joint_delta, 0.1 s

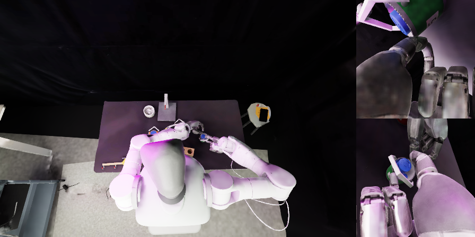R joints 54 -89 8 122 24 -37 -36, 319 -252 114, 44 79 -42, 38 26 89, 43, tips -45 -71 196, -42 -127 200, -24 -81 96, -2 -80 90, 17 -88 80. L joints 67 0 -12 58 -62 -11 -9, 401 -244 51, -36 -71 -61, 93 -23 -28, 0, tips -35 93 180, -36 104 186, -24 86 93, -4 87 86, 15 92 76. Camera 41 -14 1267, 36 -2 -93, -3 -100 2

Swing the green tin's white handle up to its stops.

R488466484525580549627503t500500500i500500500r500500500l500500500 Li500500500r500500500
